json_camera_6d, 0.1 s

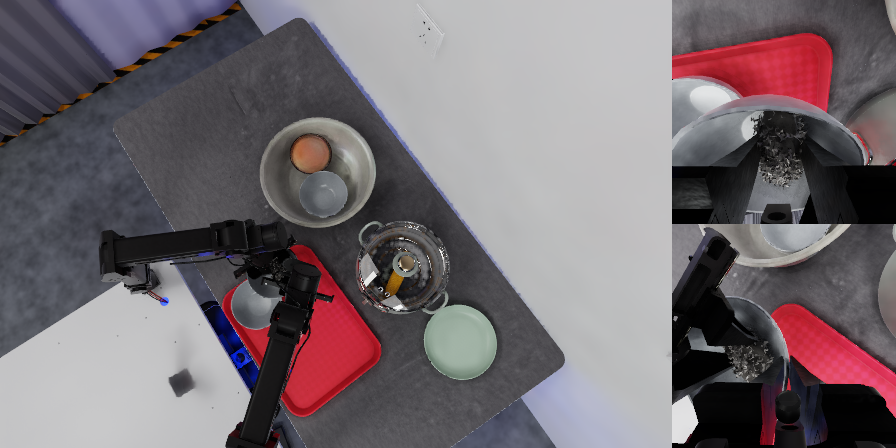R -95 136 1117, -8 -26 96, 94 30 15, 5. L -151 112 1153, 29 40 87, 86 -51 -5, 35. Camera 1300, -1 -22 -98
{"right": {"position": [-0.095, 0.136, 1.117], "rotation": [0.331, -0.918, -0.218, 0.940, 0.303, 0.154], "gripper": 0.005}, "left": {"position": [-0.151, 0.112, 1.153], "rotation": [-0.426, -0.759, 0.492, 0.857, -0.512, -0.048], "gripper": 0.035}}

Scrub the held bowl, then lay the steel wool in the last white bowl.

{"right": {"position": [-0.095, 0.136, 1.116], "rotation": [0.331, -0.918, -0.218, 0.940, 0.303, 0.155], "gripper": 0.000}, "left": {"position": [-0.148, 0.097, 1.141], "rotation": [-0.372, -0.829, 0.418, 0.871, -0.467, -0.151], "gripper": 0.000}}
